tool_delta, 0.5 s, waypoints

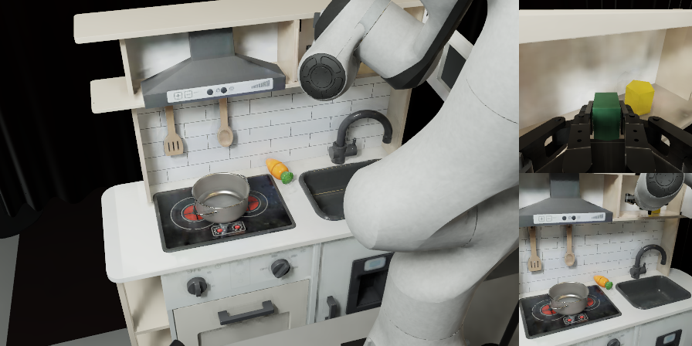R 168 434 997, 24 28 93, 97 0 -25, 25. Camera 738, 0 60 80, 100 1 0

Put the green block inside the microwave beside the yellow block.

R500497514500500501475
